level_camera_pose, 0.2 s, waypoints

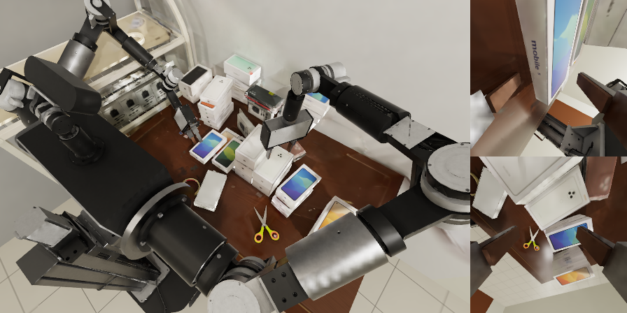R 152 646 427, 0 100 0, 93 1 36, 74. L -175 856 624, 48 52 -71, 42 -85 -33, 74. Camera 918, 0 85 53, 100 0 0
R538662357500600500593501536074 L456714406548552429542415467074

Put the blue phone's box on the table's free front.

R538662357499600501593501536074 L460717403548551429542415467074
